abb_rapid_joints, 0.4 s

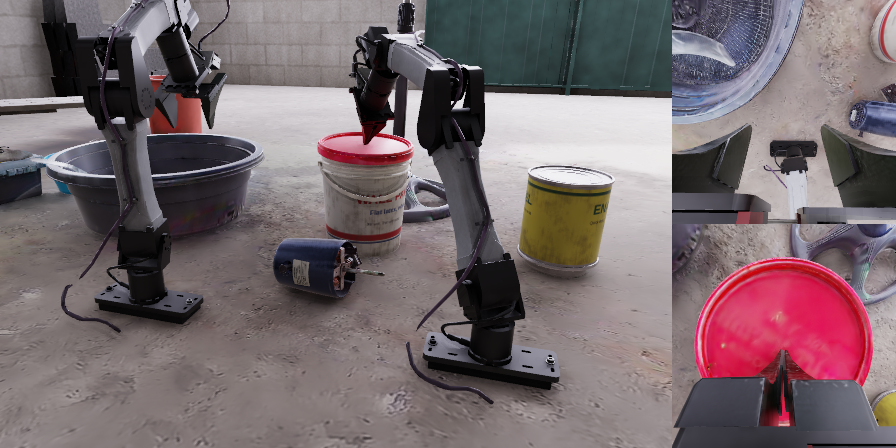R joints 35 124 138 -59 0 0, 438 0 268, 58 40 -71, 57 -82 0, 0. L joints 11 85 109 -88 5 9, 272 354 314, 46 0 -89, 2 -100 1, 87. Camera -708 -272 486, 90 27 -35, 29 -96 0
T_ROB_R: MoveAbsJ [35.4,123.8,137.6,-59.0,0.1,0.3], vmax, fine, tool0;
T_ROB_R: g_MoveTo 0.0;
T_ROB_L: MoveAbsJ [11.1,85.3,109.4,-87.5,5.3,8.7], vmax, fine, tool0;
T_ROB_L: g_MoveTo 87.0;

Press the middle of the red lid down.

T_ROB_R: MoveAbsJ [35.4,124.4,138.8,-59.6,0.1,0.3], vmax, fine, tool0;
